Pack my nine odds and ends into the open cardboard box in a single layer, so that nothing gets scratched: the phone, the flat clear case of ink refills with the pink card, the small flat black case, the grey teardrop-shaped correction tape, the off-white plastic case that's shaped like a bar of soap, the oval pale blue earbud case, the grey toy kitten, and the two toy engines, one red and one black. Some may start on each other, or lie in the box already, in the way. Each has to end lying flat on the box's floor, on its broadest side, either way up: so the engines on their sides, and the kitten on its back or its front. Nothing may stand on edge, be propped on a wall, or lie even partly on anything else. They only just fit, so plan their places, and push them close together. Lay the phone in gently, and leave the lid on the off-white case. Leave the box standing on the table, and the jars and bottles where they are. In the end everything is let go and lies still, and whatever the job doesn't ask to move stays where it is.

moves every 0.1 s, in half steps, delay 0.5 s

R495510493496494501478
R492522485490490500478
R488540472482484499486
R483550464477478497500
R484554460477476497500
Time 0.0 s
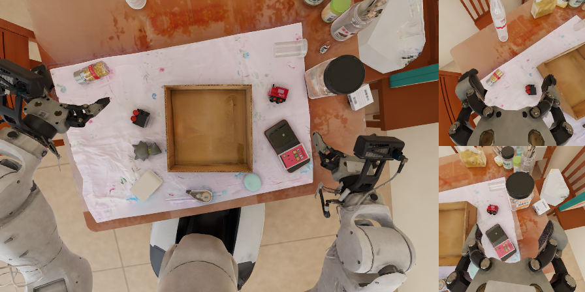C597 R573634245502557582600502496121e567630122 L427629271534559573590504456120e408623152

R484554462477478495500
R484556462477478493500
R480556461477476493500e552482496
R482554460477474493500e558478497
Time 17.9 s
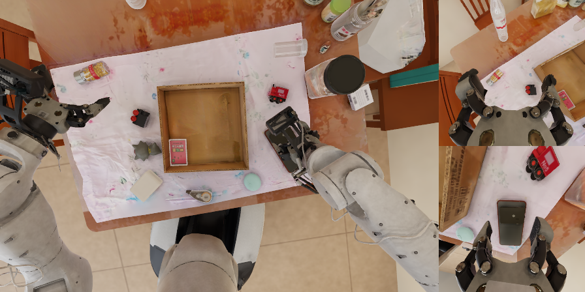C597 R550666239482595526580499559083e610581166 L427629271534559573590504456120e408623152

R502556498
R499548494
R497532496
R496526501
R498522498
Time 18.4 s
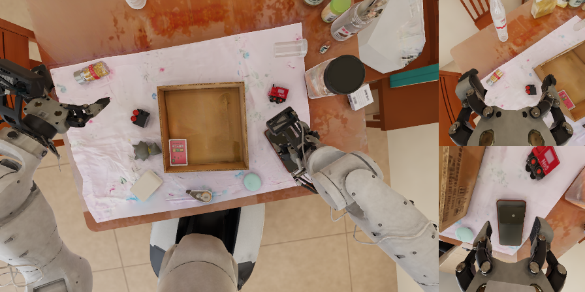C597 R550667239482595527581499559083e610583166 L427629271534559573590504456120e408623152

R498516498
R498508502500500502460
R498504500500500502460
R498502500500500500460
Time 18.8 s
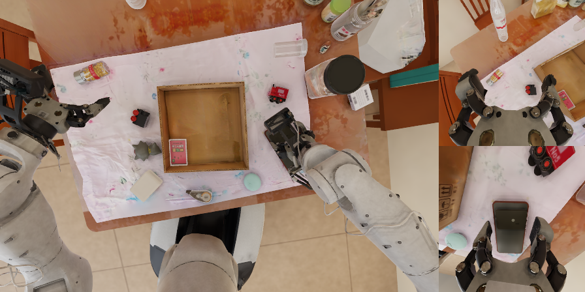C597 R551675239482595526581499559083e608586166 L427629271534559573590504456120e408623152

R500500500500500500460
R500500500500500500460
R498500500500500500460
R498488500
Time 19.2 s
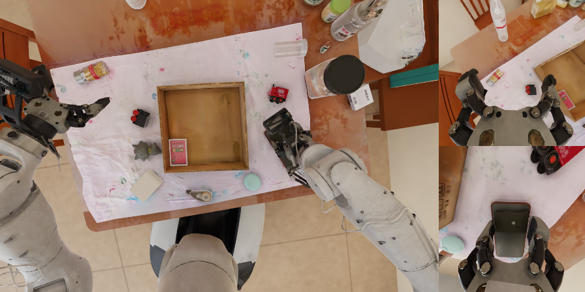C597 R551678239481595526581499559068e607587167 L427629271534559573590504456120e408623152

R500476500
R500456502
R503442504
R501460506
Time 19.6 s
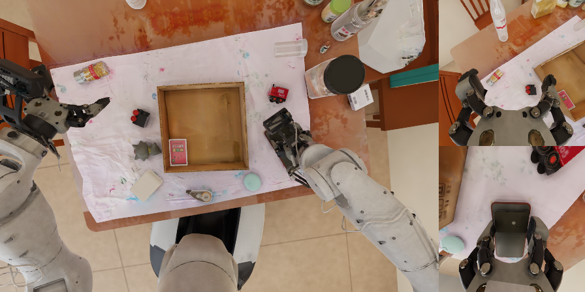C597 R551678239481595526581499559068e608586167 L427629271534559573590504456120e408623152

R501482506e501504496
Re499508496
hold
hold
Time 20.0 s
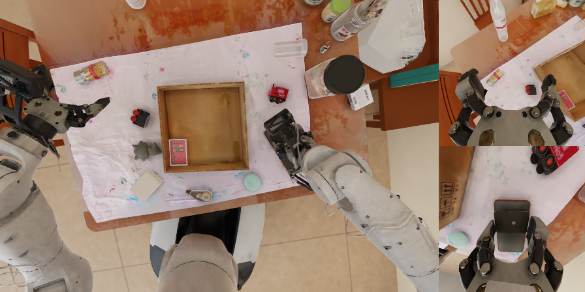C597 R550673238482595525581500559068e609585166 L427629271534559573590504456120e408623152

hold
R472480518500510500490
R445460535500518500490
R428450543502518502490
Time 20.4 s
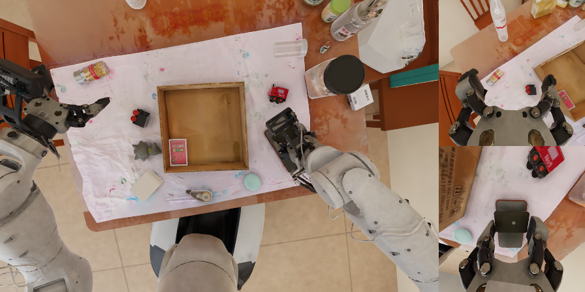C597 R550669239482595526581499559068e609585166 L427629271534559573590504456120e408623152

R435456540500516502490
R441462537500516502490
R460472528502510500490
R455482527502512500490
R446488534500518500490
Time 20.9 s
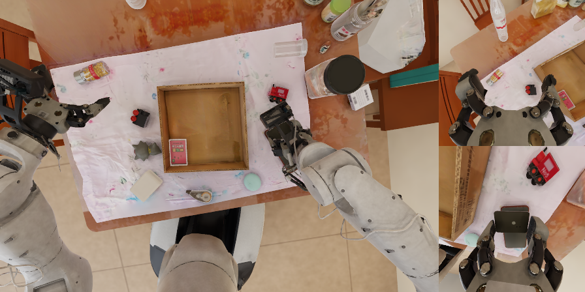C597 R543664243485595527587499550068e605585171 L427629271534559573590504456120e408623152

R431484541500518502490
R454488527500512500490
R454492527500512500490
R446494534500518500490
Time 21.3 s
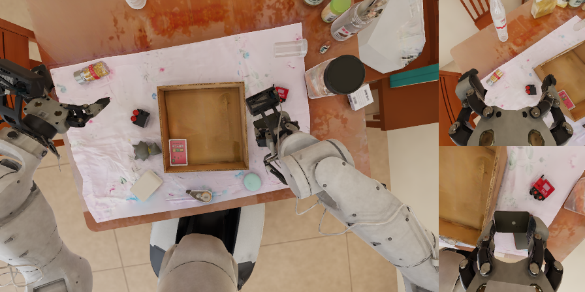C597 R534659249488595529591499541068e597585179 L427629271534559573590504456120e408623152

R431492539502518502490
R452494527502512500490e447510522
R454496529500512500490
R444498533498518500490
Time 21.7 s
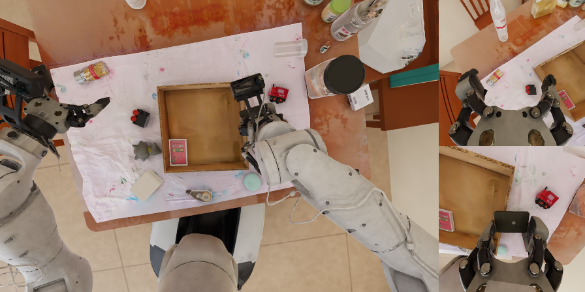C597 R524657255491595530595500530068e587586186 L427629271534559573590504456120e408623152

R444496529500516502490
R453508523500512502490
R463524524500512500490
R475550512500508500490
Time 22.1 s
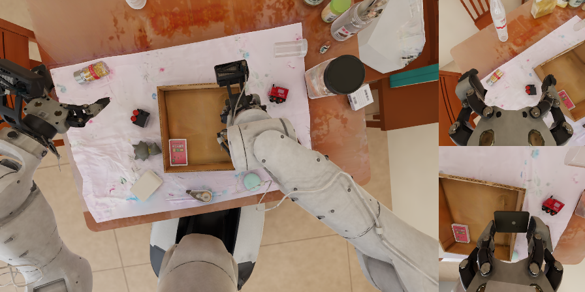C597 R514656261494595532598499521067e577587191 L427629271534559573590504456120e408623152

R490564503
R499552496
R497542496
R496540501
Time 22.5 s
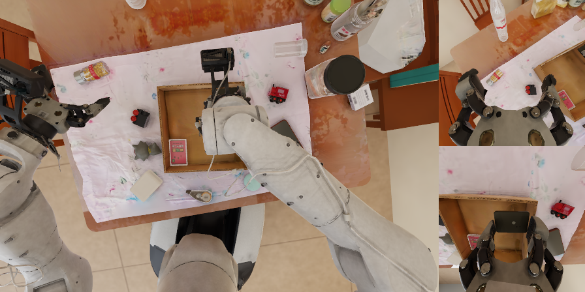C597 R504658267497595532599500510067e564589194 L427629271534559573590504456120e408623152

R498540498e480528487
R497532496e482526487
R495524493
R495518497
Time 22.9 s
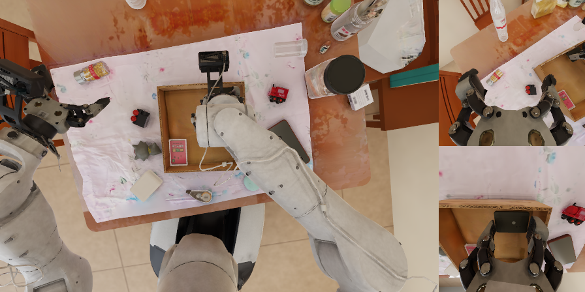C597 R503667268497595532600500509067e559593193 L427629271534559573590504456120e408623152

R496514501
R498512500
R501508504
R503506510
